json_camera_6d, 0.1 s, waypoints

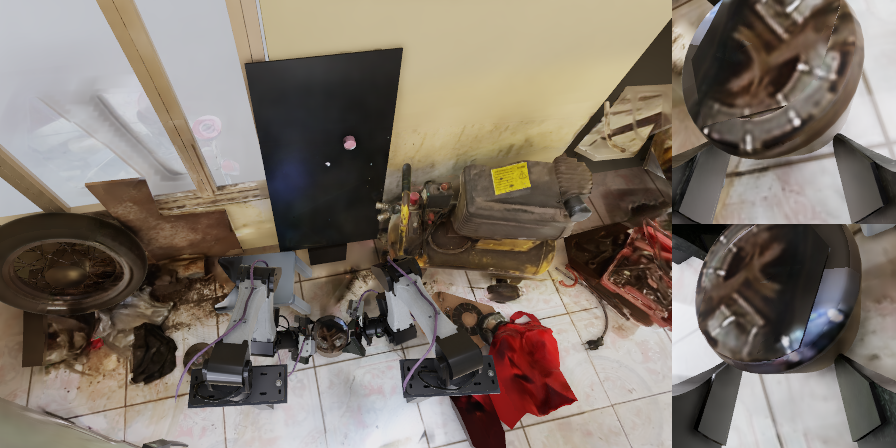R 35 371 1336, -90 22 37, 16 -63 76, 81. L -71 370 1341, 88 9 46, -2 99 -15, 87. Camera 1413, 1 -46 -89
{"right": {"position": [0.035, 0.371, 1.336], "rotation": [-0.398, -0.747, -0.533, 0.158, -0.628, 0.762], "gripper": 0.081}, "left": {"position": [-0.071, 0.370, 1.341], "rotation": [0.469, -0.121, -0.875, -0.022, 0.989, -0.148], "gripper": 0.087}}

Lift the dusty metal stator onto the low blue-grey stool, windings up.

{"right": {"position": [0.035, 0.368, 1.338], "rotation": [-0.390, -0.749, -0.536, 0.160, -0.629, 0.761], "gripper": 0.087}, "left": {"position": [-0.073, 0.370, 1.342], "rotation": [0.457, -0.140, -0.878, -0.024, 0.985, -0.170], "gripper": 0.087}}
